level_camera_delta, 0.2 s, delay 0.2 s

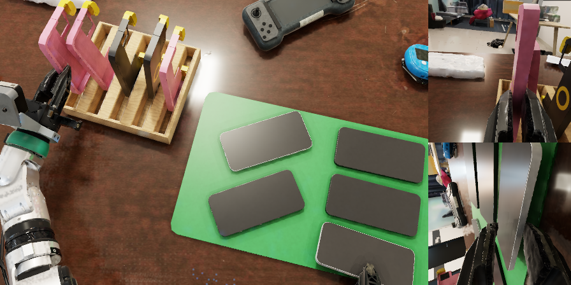R 226 671 11, 27 47 84, -15 88 -44, 24. L -233 593 313, 31 -4 95, 95 -6 -31, 10. Camera 705, 0 95 32, 100 0 0

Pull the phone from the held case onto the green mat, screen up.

R490497488502497499501 L496534503498499504490
